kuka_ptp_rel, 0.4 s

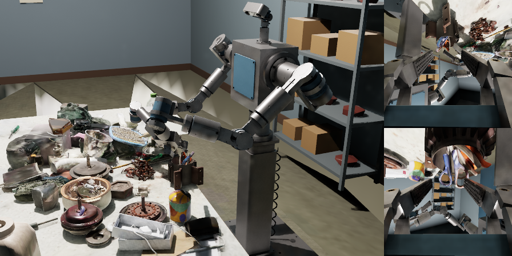R joints 137 -96 -72 -43 45 116 72, 391 -6 145, -35 84 -40, -91 -41 -5, 71. L joints -139 -89 110 -63 -75 110 -97, 447 106 220, -40 -72 -57, 86 -51 4, 64. Camera 941 1680 909, -32 -88 -34, -94 34 0

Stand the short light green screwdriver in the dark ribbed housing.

R: PTP_REL {A1 6.59, A2 4.53, A3 -5.00, A4 -8.74, A5 -0.75, A6 7.23, A7 -8.06}
R: GRIP(71.2)
L: GRIP(66.0)
